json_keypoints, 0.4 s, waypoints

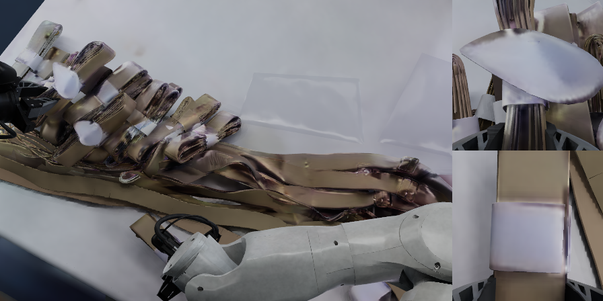R 227 56 70, 13 26 -96, 85 -52 -2, 40. L 490 364 176, 53 -45 -72, -64 -77 1, 23. Camera 154 -36 924, 35 5 -94, 14 -99 0
{"right": {"points": [211.3, 24.8, 185.1, 201.6, 71.3, 70.9, 252.8, 40.2, 69.5]}, "left": {"points": [426.5, 418.5, 261.5, 476.5, 347.7, 175.9, 503.9, 380.4, 175.4]}}

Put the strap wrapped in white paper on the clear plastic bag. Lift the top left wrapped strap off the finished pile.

{"right": {"points": [231.3, 17.0, 224.9, 241.2, 53.7, 110.6, 258.3, 43.3, 110.5]}, "left": {"points": [427.3, 411.7, 299.3, 485.3, 349.7, 213.9, 498.2, 365.0, 213.9]}}
